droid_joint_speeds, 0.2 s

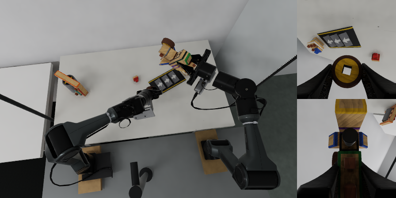R joints -8 63 -59 77 55 77, 314 -161 370, 65 75 -14, -74 58 -33, 31. L joints -63 96 -71 32 37 93, 282 -33 175, 57 -31 -76, 1 93 -37, 51. Camera -46 -5 908, 37 -2 -93, -9 -100 -2

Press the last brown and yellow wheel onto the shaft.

[-0.02, 0.06, 0.24, -0.14, 0.06, -0.05, 1.00, -0.27, -0.08, 0.10, 0.09, 0.01, 0.11, 0.90]
